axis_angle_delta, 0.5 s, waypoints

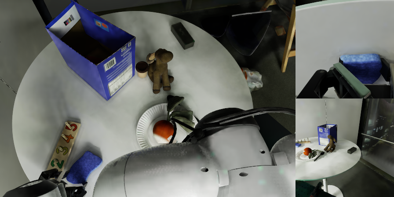R 437 487 12, 14 -48 -87, 96 29 0, 64. Camera 213 383 798, 34 -29 -89, -64 -77 1

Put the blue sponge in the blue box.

position: 5.4 -4.4 17.7; rotation: 1.00 0.09 -0.03 5.8; gripper: 2.4
